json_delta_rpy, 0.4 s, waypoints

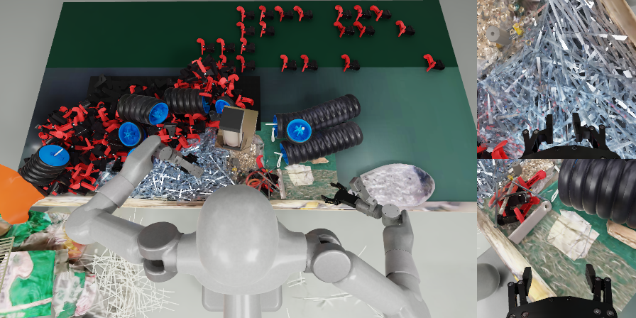R 244 -386 131, 48 68 -56, 75 -65 -15, 71. L 364 227 114, 2 -37 -93, -85 49 -21, 26. Camera 31 0 1281, 30 2 -95, 1 -100 -1

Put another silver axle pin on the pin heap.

{"right": {"position": {"x": 0.0, "y": 0.0, "z": 0.2}, "rotation": {"roll": -0.1, "pitch": 0.0, "yaw": 0.0}}, "left": {"position": {"x": 1.9, "y": 1.1, "z": 7.0}, "rotation": {"roll": 0.8, "pitch": -0.3, "yaw": -0.2}, "grip": 0.40}}
